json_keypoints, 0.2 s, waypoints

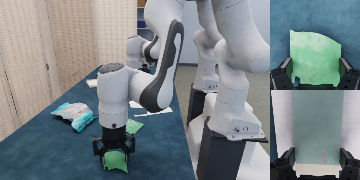R 456 -14 37, -1 1 -100, -34 94 1, 64. L 437 529 13, 2 -1 -100, -96 -28 -2, 67. Camera 296 1005 469, 14 -92 -38, -99 -15 0
{"right": {"points": [456.8, -15.1, 156.6, 469.9, -53.4, 36.2, 441.1, 25.0, 37.1]}, "left": {"points": [434.7, 530.4, 132.8, 395.4, 516.5, 12.1, 479.4, 541.0, 13.6]}}

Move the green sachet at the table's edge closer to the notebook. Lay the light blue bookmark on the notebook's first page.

{"right": {"points": [446.4, -12.0, 155.4, 458.8, -44.7, 35.3, 433.7, 21.5, 35.5]}, "left": {"points": [434.7, 530.3, 132.8, 403.3, 518.8, 12.2, 471.5, 538.7, 13.5]}}
